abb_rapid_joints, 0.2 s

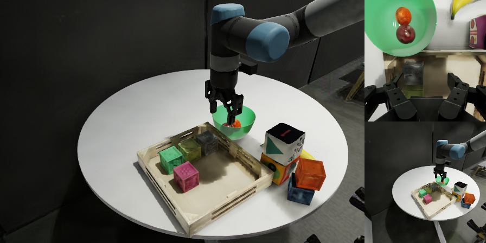R joints -184 -61 94 -123 -90 89, 644 92 150, -1 0 -100, -100 4 1, 71. Camera 208 521 555, 69 -45 -57, -57 -82 -5
MoveAbsJ [-183.8,-60.5,93.5,-122.7,-89.9,88.7], vmax, fine, tool0;
g_MoveTo 71.3;

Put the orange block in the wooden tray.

MoveAbsJ [-184.7,-63.2,96.4,-122.8,-89.9,91.3], vmax, fine, tool0;
g_MoveTo 71.5;
